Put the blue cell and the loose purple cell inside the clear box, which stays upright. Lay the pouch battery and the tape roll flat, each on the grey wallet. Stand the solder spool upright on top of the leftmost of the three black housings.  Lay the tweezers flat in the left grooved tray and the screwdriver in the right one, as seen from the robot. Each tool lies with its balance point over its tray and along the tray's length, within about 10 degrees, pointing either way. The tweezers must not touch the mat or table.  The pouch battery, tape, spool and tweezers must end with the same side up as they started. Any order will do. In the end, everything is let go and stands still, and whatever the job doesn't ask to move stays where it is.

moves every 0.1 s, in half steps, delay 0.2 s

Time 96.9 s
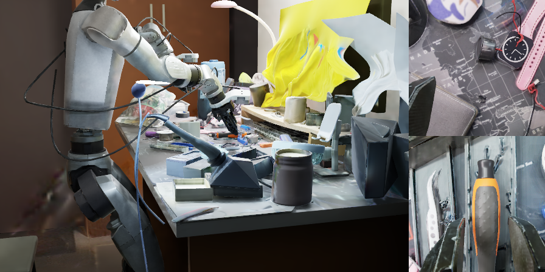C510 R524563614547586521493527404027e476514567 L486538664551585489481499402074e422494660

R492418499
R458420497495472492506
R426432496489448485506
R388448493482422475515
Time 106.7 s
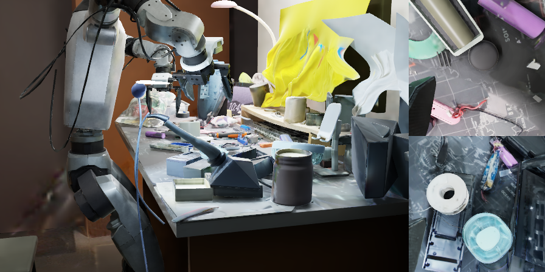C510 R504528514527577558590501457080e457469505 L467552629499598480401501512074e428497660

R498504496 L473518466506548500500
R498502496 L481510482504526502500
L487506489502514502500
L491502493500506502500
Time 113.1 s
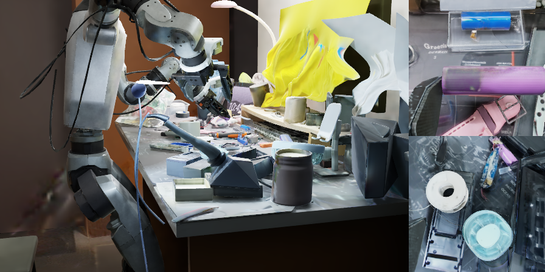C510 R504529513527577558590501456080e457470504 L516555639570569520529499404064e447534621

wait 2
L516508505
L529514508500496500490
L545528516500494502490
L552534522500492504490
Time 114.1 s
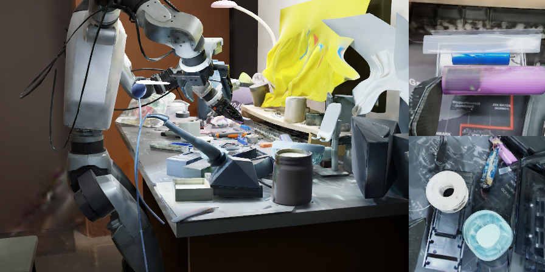C510 R504529513527577558590501456080e457470504 L527559641569568522531499405064e454530621

L507514509
L504506506
L502500506
L500498506
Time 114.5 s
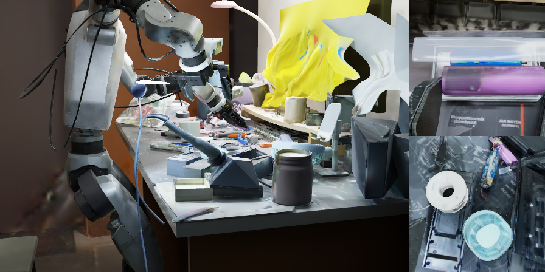C510 R504529513527577558590501456080e457470504 L529564642569569523532500405064e455529621

L502498506500498500514
L502496506500498500508
L500498504500498500505
hold
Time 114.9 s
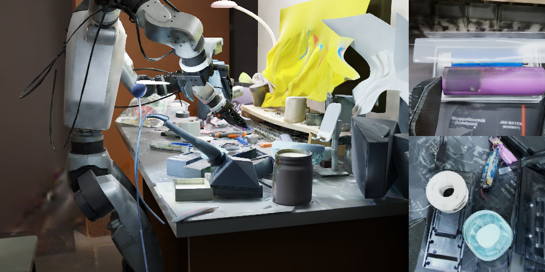C510 R504529513527577558590501456080e457470504 L529563643569569523532500405069e455529621

hold
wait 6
L494492498
L488482495
L477462488500502502500
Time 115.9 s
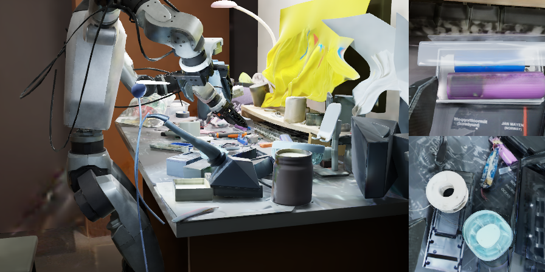C510 R504529513527577558590501456080e457470504 L529563643569569524533500405071e455529621

L469448482500504504500
L465450457497516516500
L463458433494528530500
L471474438494528530495
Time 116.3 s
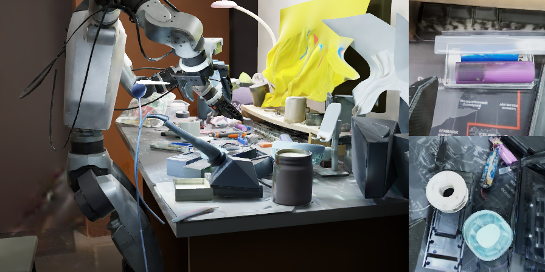C510 R504529513527577558590501456080e457470504 L525557642568570523532500405071e454529621

L478486454496520524495
L483496467497514516500
L489496457491518513500
L490496447489518513500
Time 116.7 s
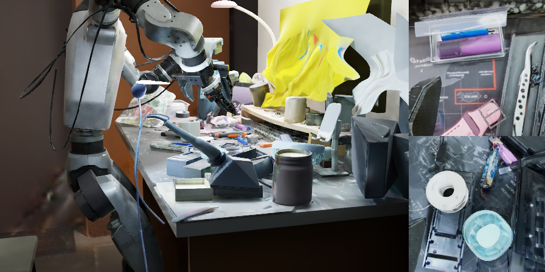C510 R504529513527577558590501456080e457470504 L520551635559579516521504402067e458525624

L490492449493518515500
L488494421490522519494
L486494401492526521494
L490502373492526519495
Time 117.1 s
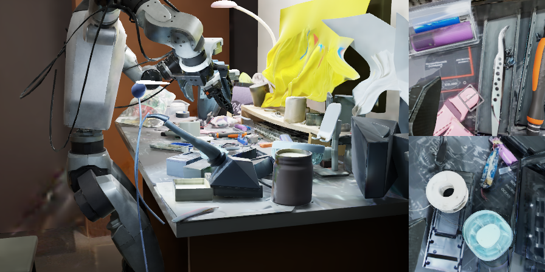C510 R504529513527577558590501456080e457470504 L519550627554584509511503401065e460522628

L493506357495526516500
L497510353497520512500
L501512360499516508500e521480441
L501522366502510504495e515480441
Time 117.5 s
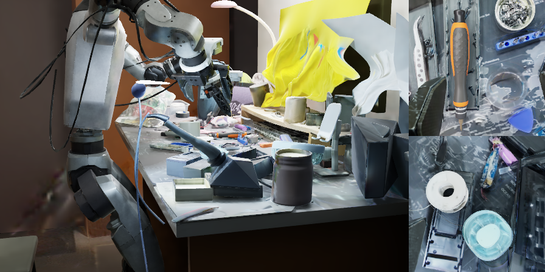C510 R504529513527577558590501456080e457470504 L518549604546589497493501400060e464519620

L499532361500506502495
L498536373498498500500
Re500502500 L501526432e499488456
Re500502500 L503514482502494498500e501494488
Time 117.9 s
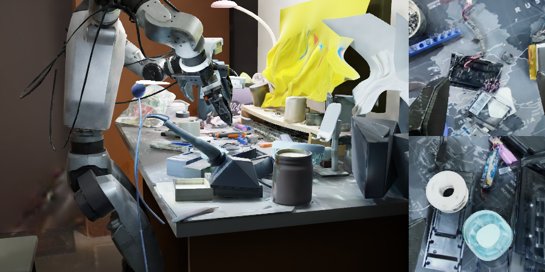C510 R504529513527577558590501456080e457470504 L517553578544590493485500401055e467516608

L503516462500496498500
L499514456
Re500502500 L500512472e500490480
L503508492
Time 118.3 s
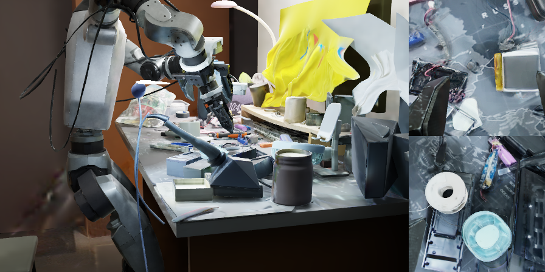C510 R504528513528576558590501456080e457470504 L518556569546589495487501401055e467514603

L499506486498496500500
Re500502500 L499504488e500496496
L499504488
L497504490
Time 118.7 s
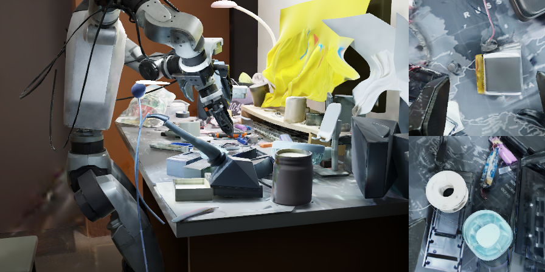C510 R504529513527577558590501456080e456470504 L518557567546589496489502401055e467513599

L499504492
L498502494
L498500494
L498500494
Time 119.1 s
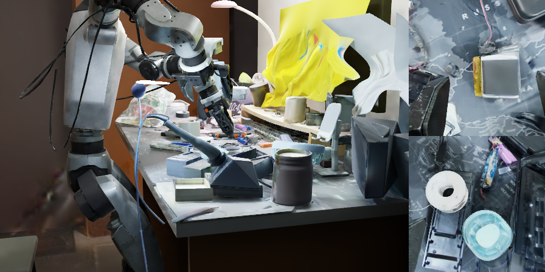C510 R504529513527577558590501456080e456470504 L518558566547588497490502401055e467512599

L498500496
L498500496
hold
hold
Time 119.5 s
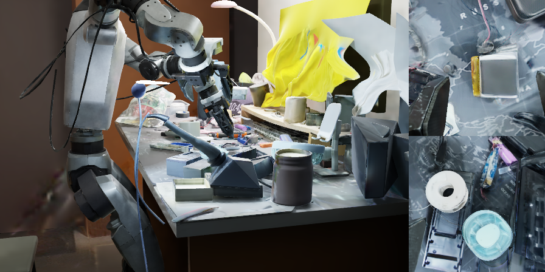C510 R504529513527577558590501456080e456470504 L518558566546589497490502401055e467512599

hold
L498510498
Re500502500 L498510498e498506502
L500520500500498498500
Re500502500 L498518502e498508504
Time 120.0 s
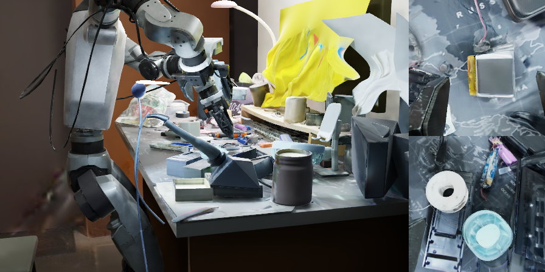C510 R504529513527577558590501456080e456470504 L518558565546589495490500401055e467512599

Re500502500 L500512504e500504506
L500518502502498498500
Re500502500 L500516502e498504502
Re500500500 L500512504e500502504
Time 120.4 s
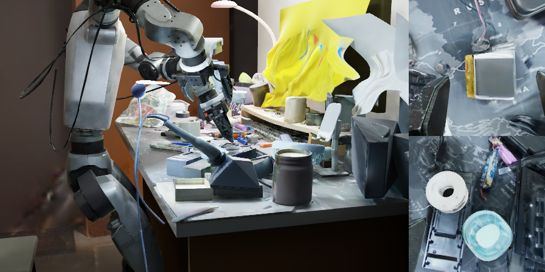C510 R504529513527577558590501456080e456470504 L518560565547588496491500400055e466513599

L498520502
Re502500500 L498518504e498504502
L500520504502496498500
R504498502e500500500 L500514502e498504502
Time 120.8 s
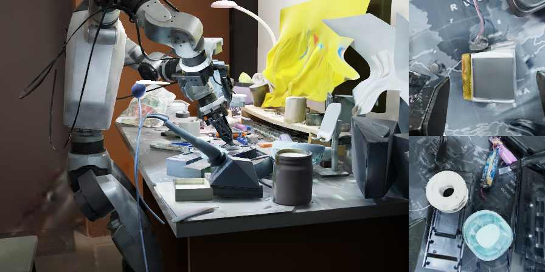C510 R504529513527577558590502456080e456470504 L517563565547588496491500400055e466513599

R506496502e500500500 L502510506e502500504
L500514504
L498514502
Re500500500 L500512506e498504502
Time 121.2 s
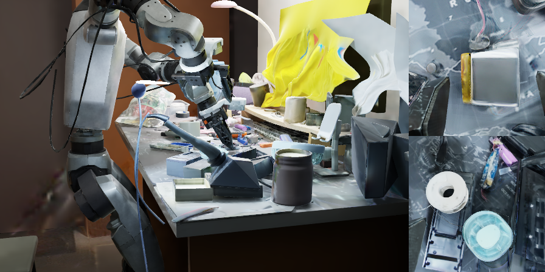C510 R504529513527577558590501456080e456470504 L517565565548588497493500400055e466513598

L500510502
L498510504
L500508506
L500504504
